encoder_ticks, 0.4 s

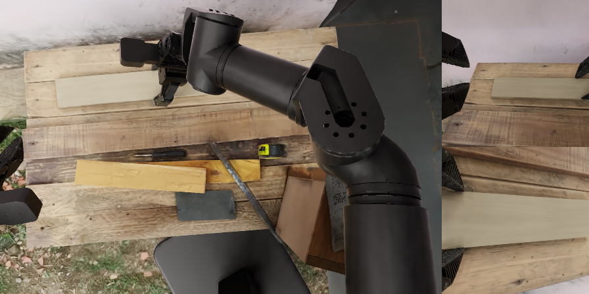R joints -78 -34 101 -62 -54 25 36, 593 -165 3, 21 45 -87, 90 -43 0, 77. L joints -97 54 -105 -124 5 46 -29, 567 115 206, 64 -29 -71, -65 29 -70, 24. Camera 305 -210 758, 7 -4 -100, -50 -87 0
1155,1657,3196,1348,1432,2336,2458,77,947,2661,858,632,2106,2576,1717,24

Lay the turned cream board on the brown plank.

1119,1626,3192,1286,1421,2379,2457,36,947,2661,858,632,2106,2576,1717,24
